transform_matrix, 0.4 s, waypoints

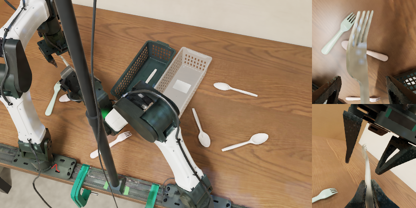R 271 236 174, 64 77 1, 69 -58 44, 8. L 309 284 173, -1 -1 -100, 77 -64 0, 57. Camera -278 -197 977, 52 14 -84, 26 -97 0
right matrix: -0.344 0.689 0.638 0.271 0.270 -0.578 0.770 0.236 0.899 0.437 0.013 0.174; gripper: 0.008
left matrix: 0.635 0.772 -0.014 0.309 0.772 -0.635 -0.013 0.284 -0.019 -0.002 -1.000 0.173; gripper: 0.057

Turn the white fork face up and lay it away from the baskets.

right matrix: -0.761 0.089 0.642 0.271 0.636 -0.090 0.767 0.236 0.126 0.992 0.012 0.174; gripper: 0.000
left matrix: 0.635 0.772 0.010 0.307 0.772 -0.635 -0.010 0.286 -0.001 0.014 -1.000 0.174; gripper: 0.058
